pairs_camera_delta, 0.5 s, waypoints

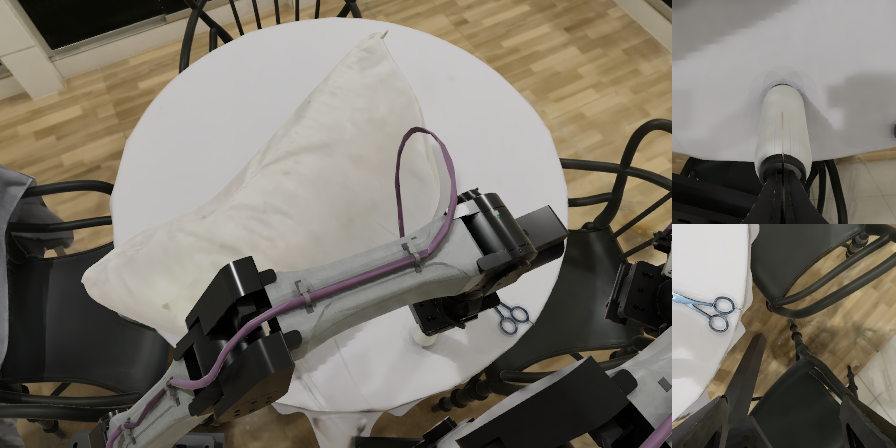R 362 114 583, 7 33 94, 90 38 -20, 57. L 139 124 665, -1 45 89, 94 -31 17, 0. Camera 771, 0 -45 -89

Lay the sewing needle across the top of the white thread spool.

R: position x=+0 y=+0 z=+0 grip=+1 | L: position x=+1 y=-1 z=-2 rotation rx=+0.0 ry=+0.0 rz=-0.1 grip=+12
